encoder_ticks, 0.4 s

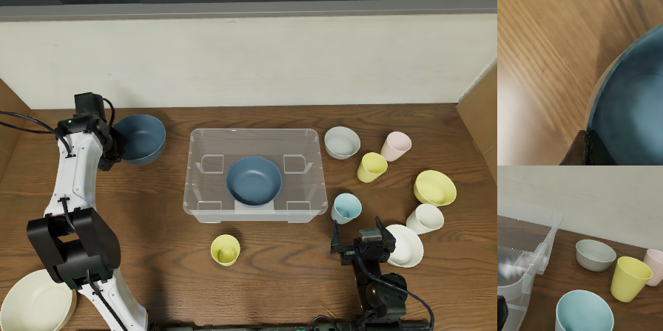R joints 0 0 1 -4 0 -14, 245 -255 182, 100 -1 -8, 1 -97 23, 93. L joints 12 117 108 -58 -6 -41, 465 379 161, 33 19 -92, 80 -58 17, 2. Camera 21 20 883, 49 -2 -87, -3 -100 1
2047,2048,2056,1997,2045,1887,93,2190,3379,3274,1383,1979,1578,2

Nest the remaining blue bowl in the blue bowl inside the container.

2047,2048,2056,1997,2045,1887,93,2129,3424,3575,1148,1996,1621,0
